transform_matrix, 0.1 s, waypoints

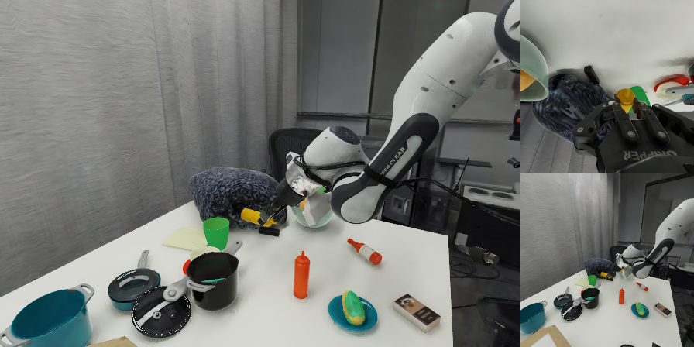R 752 -173 101, 63 -3 -78, 4 100 -1, 27. Camera 368 447 487, 51 -80 -32, -84 -54 -1
matrix: -0.779 0.044 0.625 0.752 0.029 0.999 -0.034 -0.173 -0.626 -0.008 -0.780 0.101; gripper: 0.027

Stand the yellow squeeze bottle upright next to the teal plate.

matrix: -0.782 0.052 0.622 0.740 0.036 0.999 -0.040 -0.170 -0.623 -0.009 -0.782 0.110; gripper: 0.000
